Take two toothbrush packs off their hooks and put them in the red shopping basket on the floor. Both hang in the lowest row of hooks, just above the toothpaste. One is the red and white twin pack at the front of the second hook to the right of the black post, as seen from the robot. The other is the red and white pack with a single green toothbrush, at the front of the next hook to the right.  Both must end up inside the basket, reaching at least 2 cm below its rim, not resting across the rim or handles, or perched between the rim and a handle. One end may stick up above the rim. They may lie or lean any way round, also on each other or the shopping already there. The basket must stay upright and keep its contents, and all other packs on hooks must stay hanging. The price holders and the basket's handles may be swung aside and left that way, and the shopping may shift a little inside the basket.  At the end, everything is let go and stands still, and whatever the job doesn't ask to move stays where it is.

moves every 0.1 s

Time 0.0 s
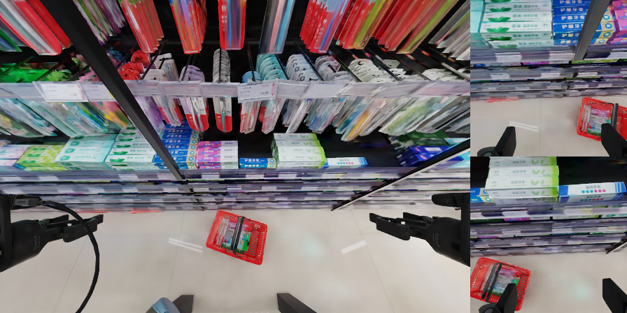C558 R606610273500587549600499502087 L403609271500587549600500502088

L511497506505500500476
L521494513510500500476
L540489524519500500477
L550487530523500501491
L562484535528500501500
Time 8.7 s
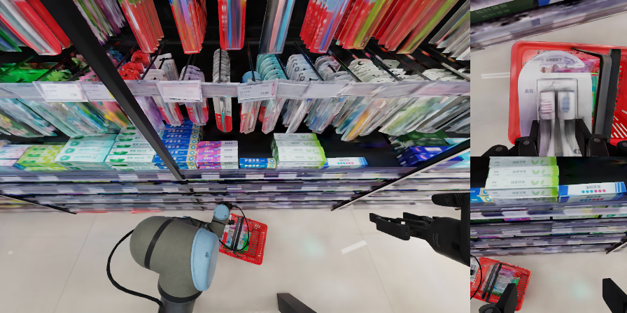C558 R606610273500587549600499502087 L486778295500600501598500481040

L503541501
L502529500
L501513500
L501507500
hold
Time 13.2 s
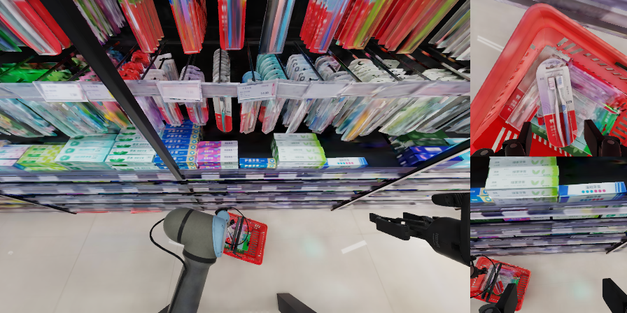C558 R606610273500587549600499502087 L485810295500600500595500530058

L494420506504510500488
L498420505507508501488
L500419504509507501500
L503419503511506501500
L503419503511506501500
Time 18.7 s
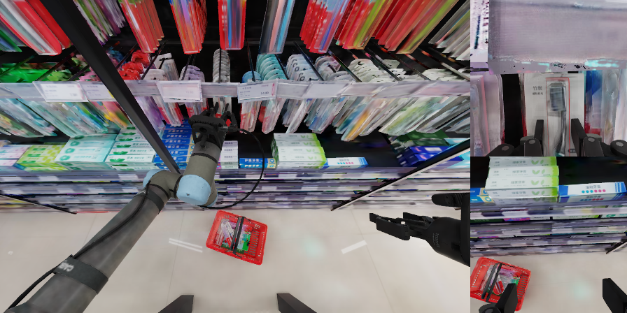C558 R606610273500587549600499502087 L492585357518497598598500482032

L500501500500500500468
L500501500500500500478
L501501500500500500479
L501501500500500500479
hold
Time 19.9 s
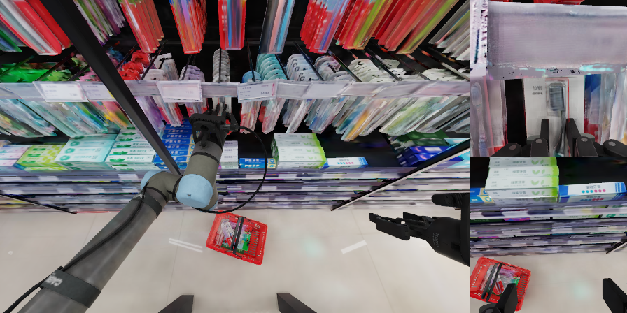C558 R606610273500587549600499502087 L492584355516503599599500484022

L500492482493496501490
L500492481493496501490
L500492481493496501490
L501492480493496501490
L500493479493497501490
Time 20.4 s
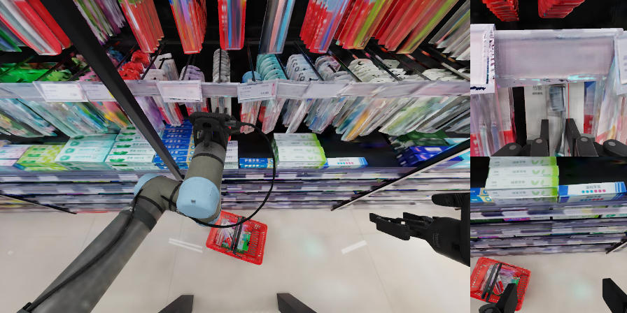C558 R606610273500587549600499502087 L492582347509514599600500491022

L501493478493498500490
L500496474492499500490
L501501469490500501490
L500512459487500501490
L501520452484500501490
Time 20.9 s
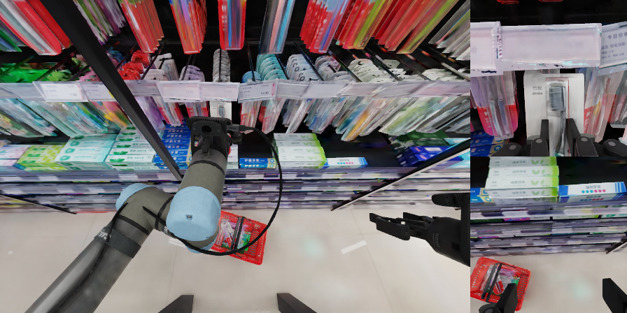C558 R606610273500587549600499502087 L492583333507532595600500492022

L499541452479501502490
L498554455476501502490
L497569460473502503490
L497571462472502502490
L497575466473502503490
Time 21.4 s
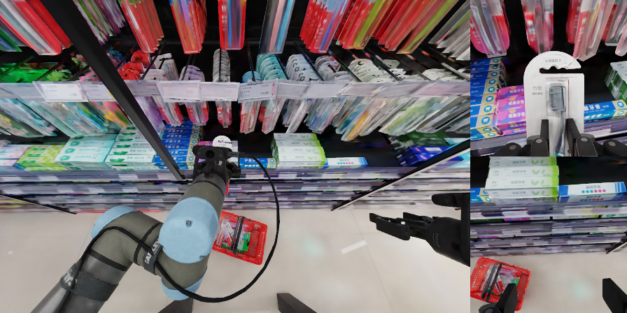C558 R606610273500587549600499502087 L492611314508566575599500490022

L496576469475501502490
L496578475479501503490
L496580480480502502490
L496582486483502502490
L496582489484502502490
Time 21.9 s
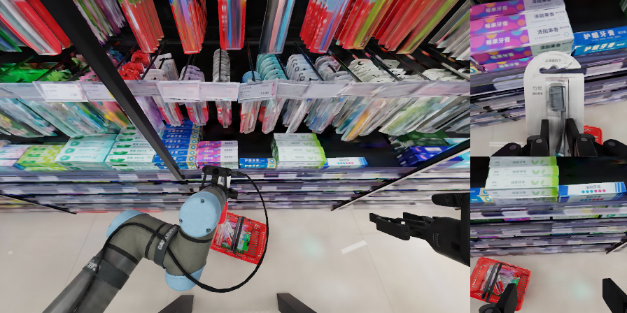C558 R606610273500587549600499502087 L490643305507586551599500487021

L497582490486501502490
L497582491486501502490
L497582490486501502490
L497582491486502503490
L497581491486502502490
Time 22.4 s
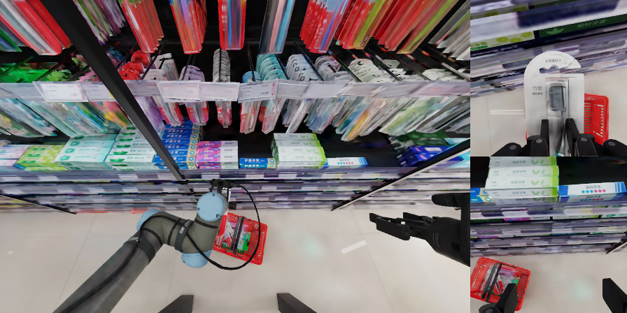C558 R606610273500587549600499502087 L489683300504596529599500485021

L497582491486502502490
L496582492488501502490
L497582492489501502490
L497582494491501502490
L497582495491501501490
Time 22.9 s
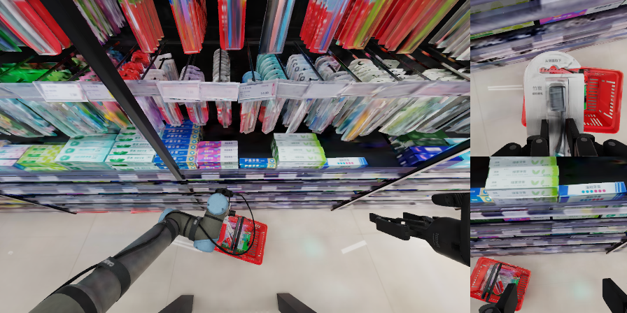C558 R606610273500587549600499502087 L487721297502599511598500483021

L497582497493501501490
L497581498494501501490
L498582499496501501490
L498582499497501501490
L498581500497501500490
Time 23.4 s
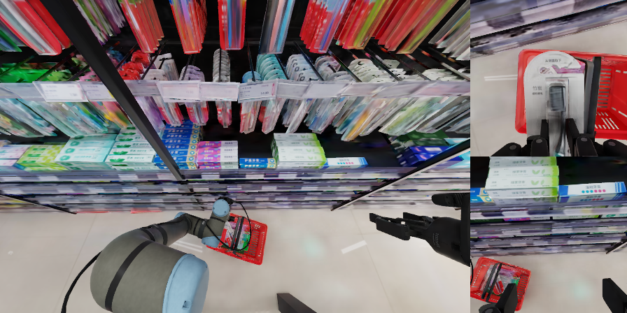C558 R606610273500587549600499502087 L486758296500600504598500481021

L498580500497501500490
L498570501
L498562500498500501490
L498542500
L499530500
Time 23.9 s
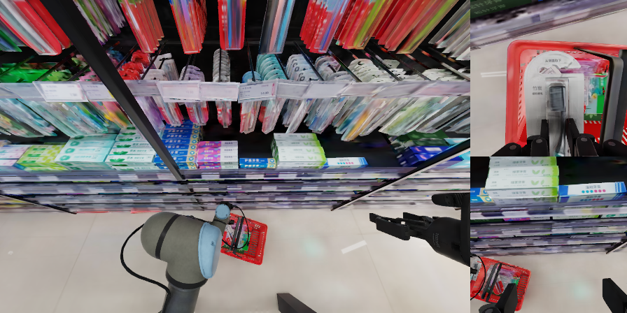C558 R606610273500587549600499502087 L486785296500600500598500481021

L499513500
L500506501
hold
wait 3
L498511500499498500490
L497522500499495500490
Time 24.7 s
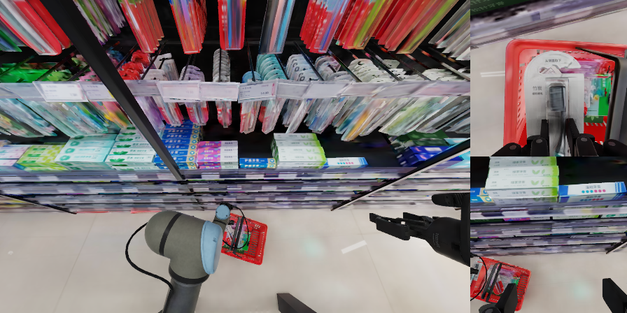C558 R606610273500587549600499502087 L485790296500600500598500482021

L495541501500489500490
L495550502500486500490
L497559500500480500490
L499559499500477500490
L502559497500473500490
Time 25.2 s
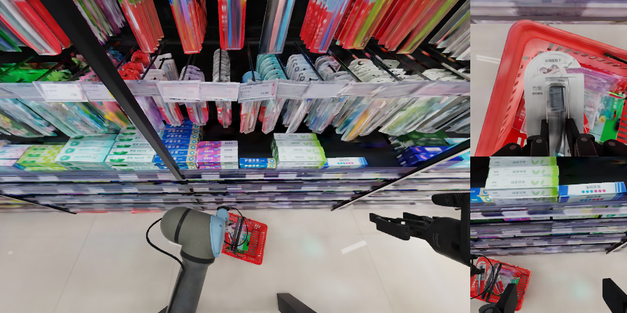C558 R606610273500587549600499502087 L484813297500600500600500510022

L504557496500473500490
L508556494500477500490
L510554494501481500490
L511551494500486500490
L511548495500487499490
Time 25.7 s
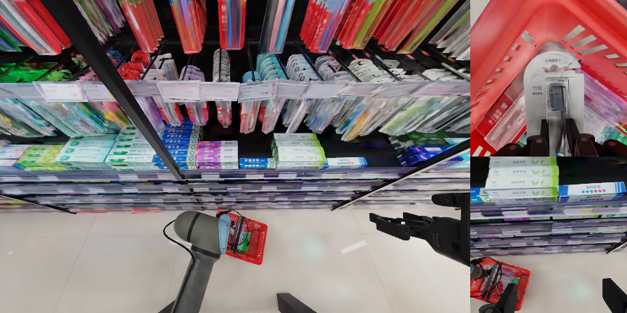C558 R606610273500587549600499502087 L487838294500600500591500541022

L507538496500492499490
L504530497500496500490
L501519499
L501516500
L500508500
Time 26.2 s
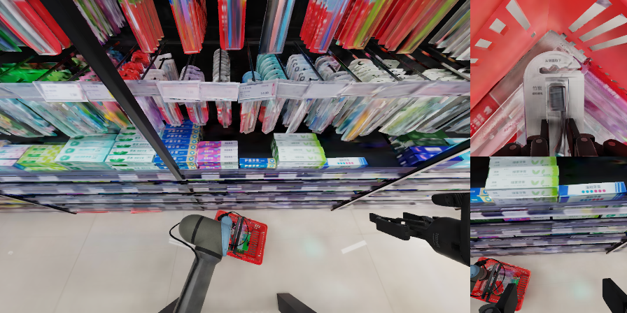C558 R606610273500587549600499502087 L489849294500600500589500546022

L500504500
hold
hold
L500500500500500500518
L500499500500500500518
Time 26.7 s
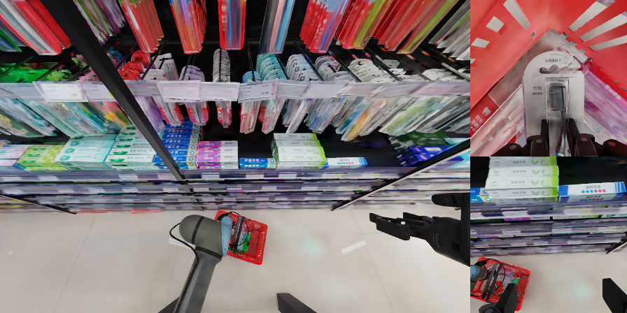C558 R606610273500587549600499502087 L489850294500600500589500546022

L500488500500500500518
L500477500500500500512
L499457502500502500500
L498446504501503499500
L495432506501508499500
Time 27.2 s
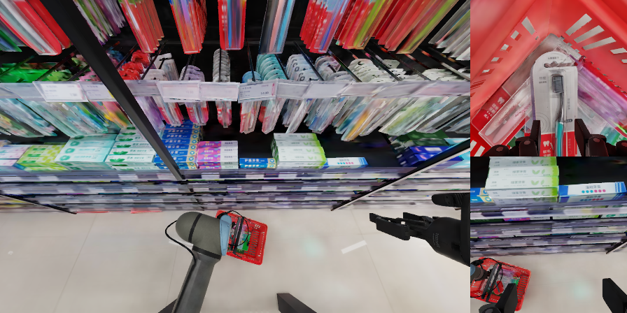C558 R606610273500587549600499502087 L488835293500600499590500543039

L492426508501511499500
L491421509500514500500
L490420508500514500500
L492422508501513500500
L493423506501512500500
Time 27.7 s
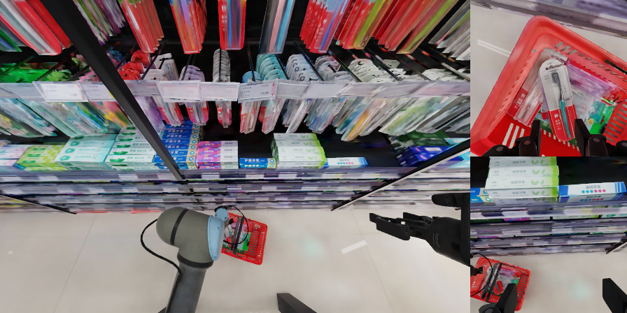C558 R606610273500587549600499502087 L484804295500600499597500526039

L496434505501509500500
L497442504500507500500
L499460503500505500500
L499470502500503500500
L500486501
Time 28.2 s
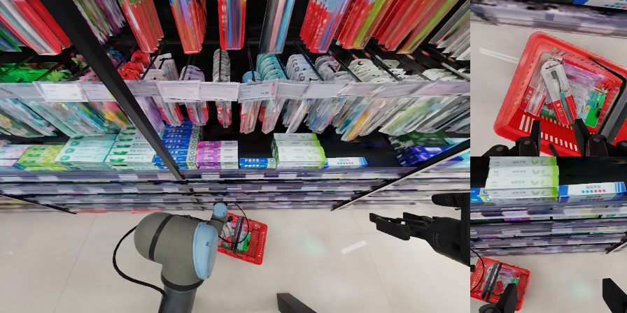C558 R606610273500587549600499502087 L483781296500600499599500515039

L500493501
L500498502
L500498502
L500498501
L500498501
L500498501
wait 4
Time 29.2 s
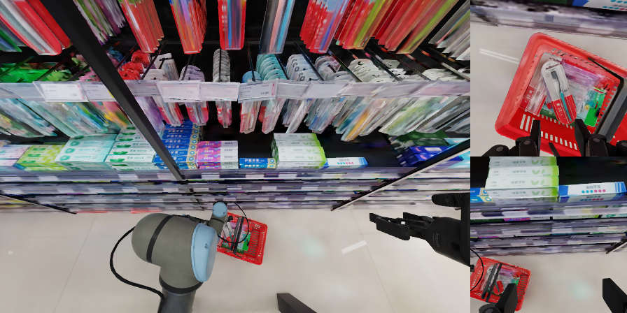C558 R606610273500587549600499502087 L483780297500600500599500515039

hold
hold
hold
hold
hold
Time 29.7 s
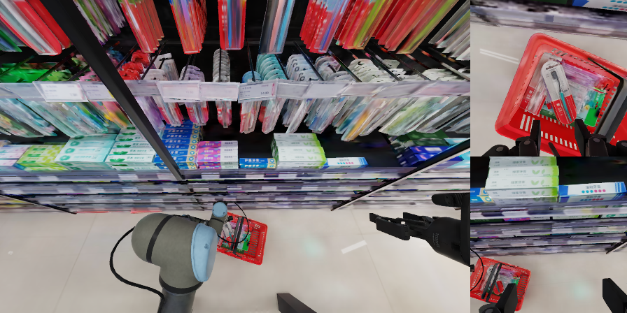C558 R606610273500587549600499502087 L483779297500600500599500515039

hold
hold
hold
hold
hold
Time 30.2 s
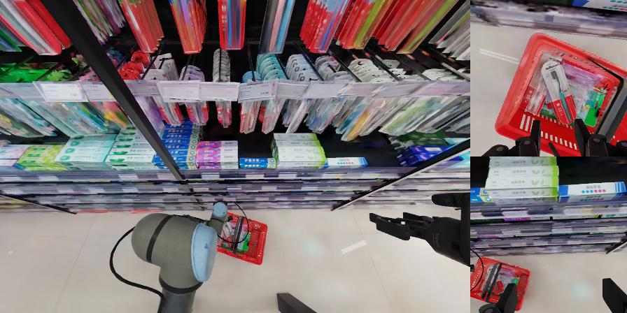C558 R606610273500587549600499502087 L483779297500600500599500515039

done
